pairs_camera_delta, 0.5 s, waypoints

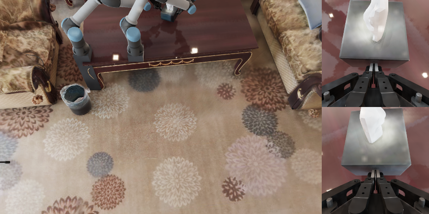R 3 -997 2588, 60 53 60, -38 85 -37, 1. L 170 -938 2543, -46 23 86, 39 -81 43, 1. Camera 2444, 0 -47 -88

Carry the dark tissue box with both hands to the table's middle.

R: position x=-4 y=+25 z=-25 rotation rx=+0.4 ry=+1.4 rz=+0.6 grip=-1 | L: position x=-15 y=+29 z=-21 rotation rx=+0.3 ry=+0.2 rz=+0.5 grip=-1
